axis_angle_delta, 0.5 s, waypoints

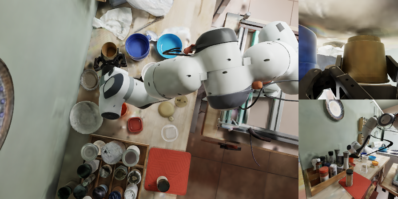R 635 37 45, 28 -82 -49, 93 35 -6, 67. Camera 392 327 1178, 2 -10 -99, -98 -22 0

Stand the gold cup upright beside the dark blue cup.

position: 1.2 1.2 -0.7; rotation: 0.33 -0.77 0.54 3.6; gripper: 2.7
